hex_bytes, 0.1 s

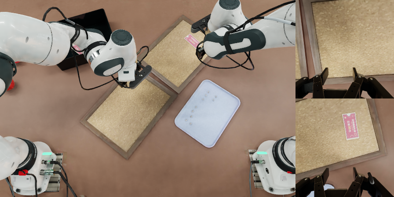R 273 951 574, 1 100 4, 84 -3 54, 65. L -98 973 444, 0 100 0, -68 0 -74, 65. Camera 1038, -1 94 34, 100 1 0

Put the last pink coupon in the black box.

8F28918197FA8017B246380080080080080080045C
